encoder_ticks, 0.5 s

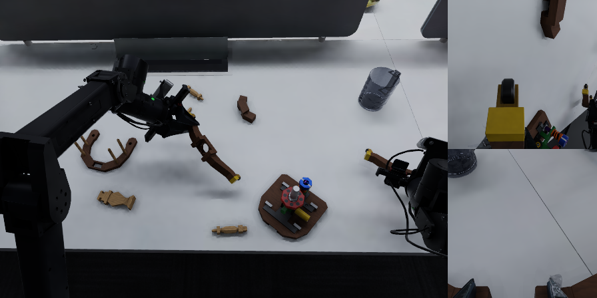R joints -12 80 24 25 8 7, 350 -414 65, 76 -34 -55, -41 -91 0, 52. L joints -12 127 106 -47 43 -36, 471 93 93, 12 -72 -68, 25 -64 72, 18. Camera 4 4 707, 54 2 -84, -1 -100 -3
1906,2962,2318,2336,2139,2125,52,1916,3490,3252,1513,2534,1643,18

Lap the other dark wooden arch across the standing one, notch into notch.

1900,2986,2300,2400,2129,2115,10,1916,3490,3252,1513,2534,1643,0
